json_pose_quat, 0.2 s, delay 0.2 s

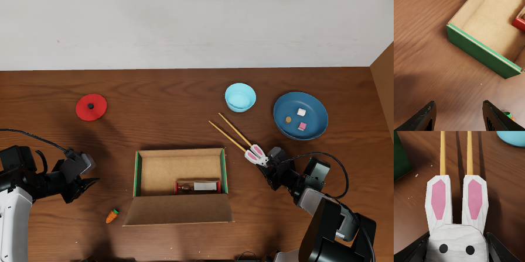R 337 -277 42, 67 52 -54, 63 -78 3, 43. L 272 260 160, 38 -52 -76, -80 -59 1, 39. Camera 78 -32 896, 41 -2 -91, -2 -100 1
{"right": {"position": [0.337, -0.277, 0.042], "rotation": [0.146, -0.824, -0.300, -0.458], "gripper": 0.043}, "left": {"position": [0.272, 0.260, 0.160], "rotation": [0.159, 0.839, -0.422, 0.306], "gripper": 0.039}}

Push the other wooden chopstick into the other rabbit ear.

{"right": {"position": [0.332, -0.278, 0.016], "rotation": [0.155, -0.832, -0.289, -0.447], "gripper": 0.000}, "left": {"position": [0.273, 0.261, 0.161], "rotation": [0.156, 0.839, -0.422, 0.306], "gripper": 0.040}}
